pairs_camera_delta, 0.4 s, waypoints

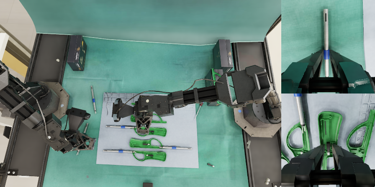R 15 108 883, 1 34 94, 5 -94 34, 12. L -249 193 862, 4 17 98, 97 21 -8, 9. Camera 890, 0 -33 -94

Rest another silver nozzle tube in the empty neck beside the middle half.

R: position x=+8 y=-8 z=-35 rotation rx=+0.0 ry=-1.7 rz=-2.2 grip=-1 | L: position x=+10 y=-10 z=-37 rotation rx=-1.0 ry=+1.3 rz=+0.4 grip=-9
